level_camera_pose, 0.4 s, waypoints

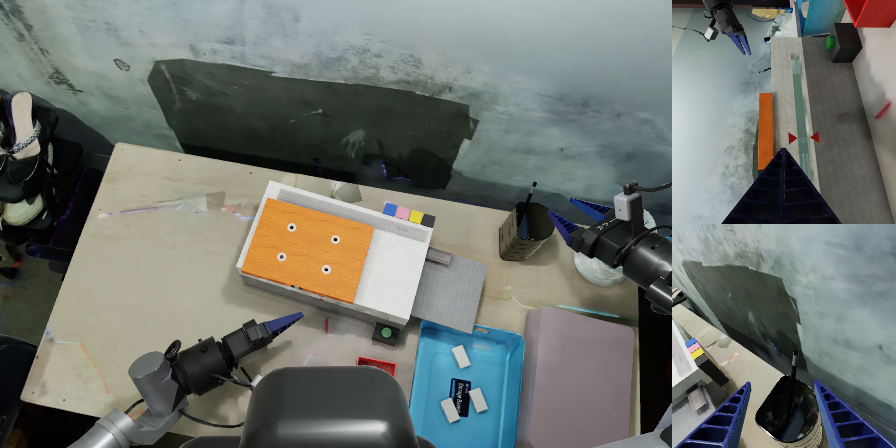R 440 988 422, -54 39 75, 84 19 51, 60. L -54 1098 238, 89 8 45, -6 100 -6, 0. Camera 1221, 1 93 36, 100 -2 0
R610747356446539575584519551060 L487775309589508545494600494000

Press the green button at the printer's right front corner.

L515782304591541508459591491000
